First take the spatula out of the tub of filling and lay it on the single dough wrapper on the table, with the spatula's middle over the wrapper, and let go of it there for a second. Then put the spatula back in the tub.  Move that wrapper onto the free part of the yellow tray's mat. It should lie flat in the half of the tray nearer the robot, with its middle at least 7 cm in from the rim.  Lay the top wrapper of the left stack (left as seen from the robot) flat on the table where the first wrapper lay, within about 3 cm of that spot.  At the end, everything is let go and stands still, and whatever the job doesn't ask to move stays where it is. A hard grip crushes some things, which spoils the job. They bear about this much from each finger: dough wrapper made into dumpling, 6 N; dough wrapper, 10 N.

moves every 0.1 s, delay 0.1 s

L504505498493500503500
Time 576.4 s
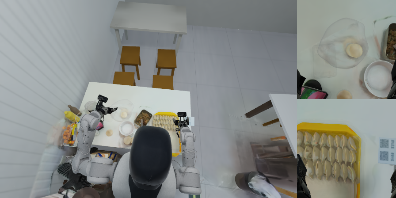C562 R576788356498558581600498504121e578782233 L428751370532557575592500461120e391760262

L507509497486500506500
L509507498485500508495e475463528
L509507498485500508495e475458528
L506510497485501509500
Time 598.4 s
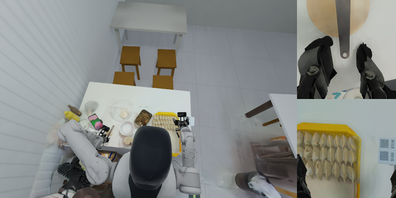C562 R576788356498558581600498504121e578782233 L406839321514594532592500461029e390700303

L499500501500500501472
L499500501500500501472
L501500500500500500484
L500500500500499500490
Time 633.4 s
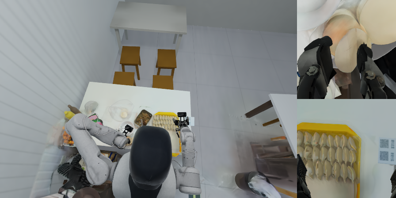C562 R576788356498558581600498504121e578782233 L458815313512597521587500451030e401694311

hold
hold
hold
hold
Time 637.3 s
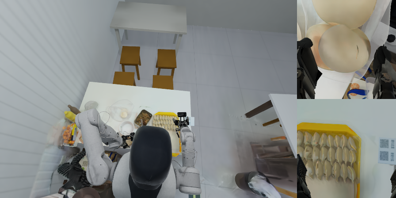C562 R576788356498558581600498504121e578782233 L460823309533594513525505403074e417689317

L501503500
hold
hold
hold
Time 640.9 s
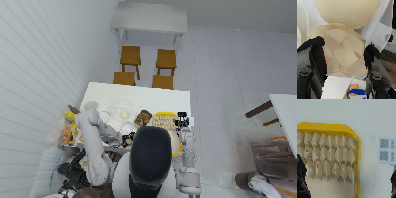C562 R576788356498558581600498504121e578782233 L460823309534594510524502403048e417689317

hold
hold
hold
L500499500499500500495
L500499500499500500495
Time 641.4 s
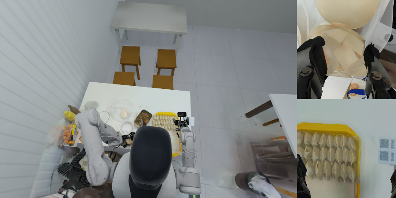C562 R576788356498558581600498504121e578782233 L460823309534594509524501403047e417688317

hold
hold
hold
hold
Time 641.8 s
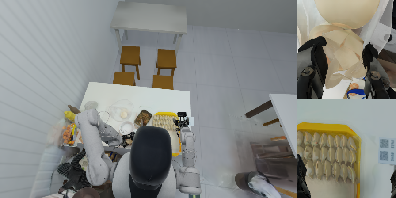C562 R576788356498558581600498504121e578782233 L460823309534594509524501403044e417688317

L500499500
L500498500
L500496501
L500495501
L499494503
L499493504
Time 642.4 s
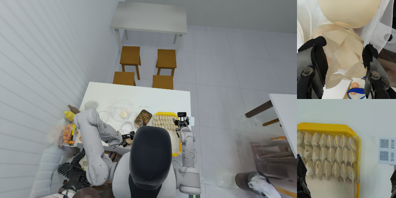C562 R576788356498558581600498504121e578782233 L460821310534594509524501403044e416686316

L499492504
L500492503
L500496502
hold
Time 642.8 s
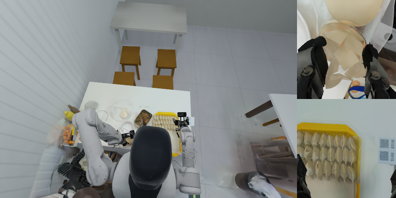C562 R576788356498558581600498504121e578782233 L459818312534594509524501403044e416683315

hold
hold
L494490502500495500500
L488481505500490501500
L479484511500486501500
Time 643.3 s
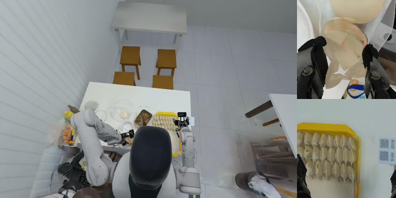C562 R576788356498558581600498504121e578782233 L457816312533594510529501404044e414681313

L472491515500484500500
L478496511500489500500
L478499512500490500500
L472501515500487500500e477501487
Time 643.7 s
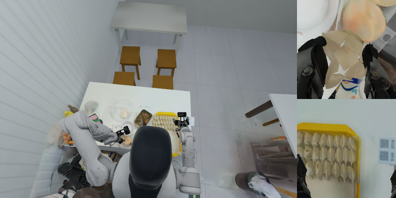C562 R576788356498558581600498504121e578782233 L448813316530594516546500411044e406677307

L474501514500488501500e479502488
L475501513500488501500
L471501515500486500500
L475502513500489500500
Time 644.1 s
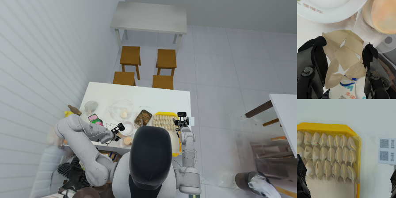C562 R576788356498558581600498504121e578782233 L437813321526594520562500421044e399677303

L475501514500489501500
L471501515500486501500
L474501513500488500500e485503489
L475506513500487500500e485508491
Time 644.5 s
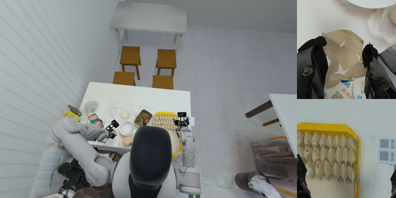C562 R576788356498558581600498504121e578782233 L425814326521595524575500434044e395678299

L472511515500484501500
L481508509500490501500
L488516506
L487526507
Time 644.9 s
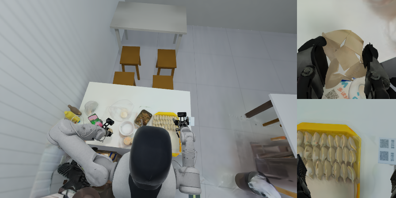C562 R576788356498558581600498504121e578782233 L416817330516595527585500447044e390681297

L488523504
L492521502
L496521503
L496521501
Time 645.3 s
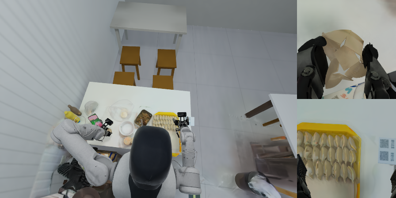C562 R576788356498558581600498504121e578782233 L412826332516595527585501447044e389689299

L497516501e496516502
L498513501e496514500
L499511501
L500509500
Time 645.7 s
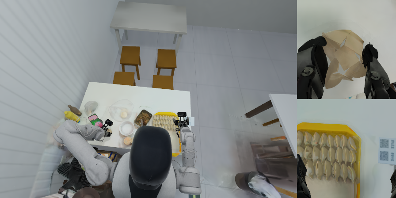C562 R576788356498558581600498504121e578782233 L410833333516595527585500447044e388695301

L500506500
L501505500
L501506501
L501507500
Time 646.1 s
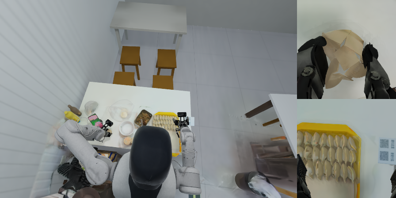C562 R576788356498558581600498504121e578782233 L410835333516595527585500447044e389698302

L501506500
L502503500500500500507
L501500501500500500507
L501499501500501500513
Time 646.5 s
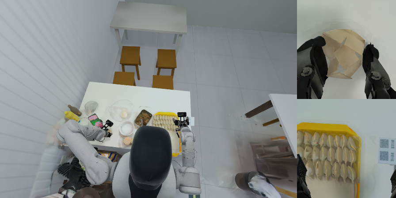C562 R576788356498558581600498504121e578782233 L410837333516595527585500447048e389699302

L501500500500501500509
L501500500500500500514
L501499500500500500510
L501499500500500500514
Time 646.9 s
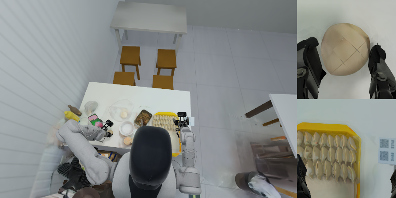C562 R576788356498558581600498504121e578782233 L410837333516595527585500447066e389699302

L500499500500500500510
L500500500500500500506
hold
hold
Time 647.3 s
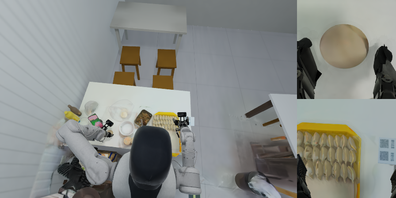C562 R576788356498558581600498504121e578782233 L410837333516595527585500447076e389699302

hold
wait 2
L500491500501500499500
L500482500502500498500
L500470501504500497500
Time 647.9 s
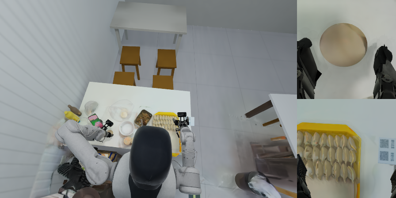C562 R576788356498558581600498504121e578782233 L411835333517595527584500446076e388697301

L500462502505500496500
L500463503505499496500
L500467503505499497500e489477475
L501481501503500499500e493488484
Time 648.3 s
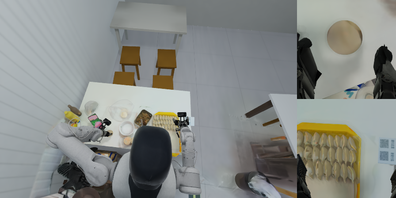C562 R576788356498558581600498504121e578782233 L410821333521592533584500446076e385687293

L501493501
hold
hold
hold
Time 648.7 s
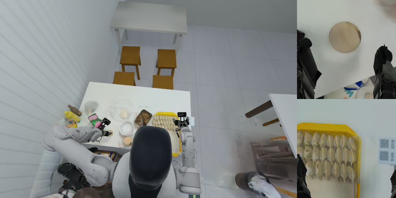C562 R576788356498558581600498504121e578782233 L411818333522591535585500447076e383685290

hold
hold
hold
hold
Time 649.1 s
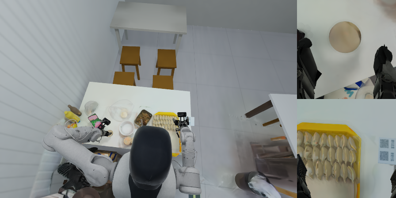C562 R576788356498558581600498504121e578782233 L411818333522591535584500447076e383685290

hold
hold
hold
hold
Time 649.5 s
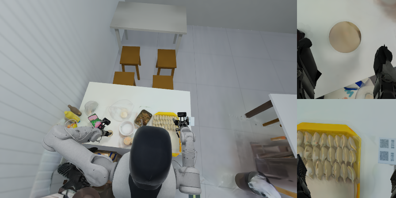C562 R576788356498558581600498504121e578782233 L411818333522591535584500447076e383685290

hold
hold
hold
hold
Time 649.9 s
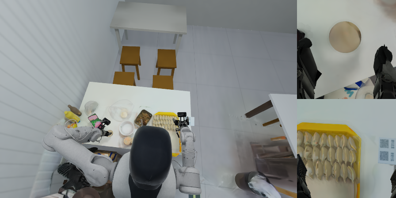C562 R576788356498558581600498504121e578782233 L411818333522591535584500447076e383685290

done
